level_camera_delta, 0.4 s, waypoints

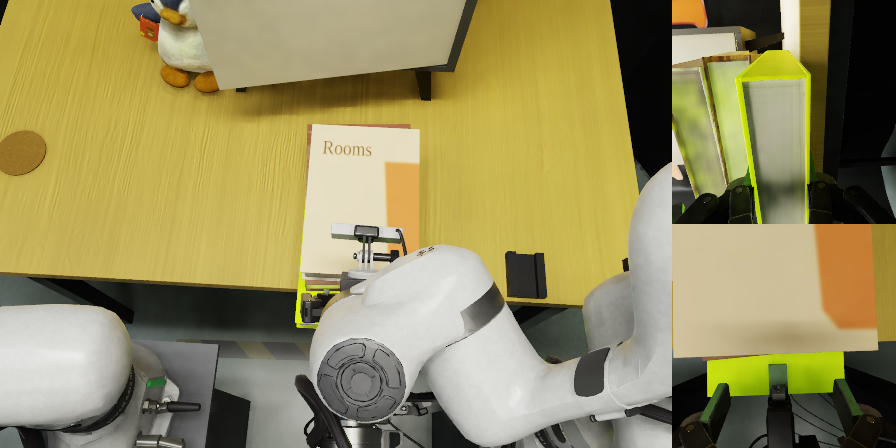R 34 750 173, 4 92 40, 100 -2 -5, 90. L 30 843 175, 4 0 100, 0 100 0, 41. Camera 863, 0 94 35, 100 0 0

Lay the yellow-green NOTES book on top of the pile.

R500526504500500501499 L502496488501499500460
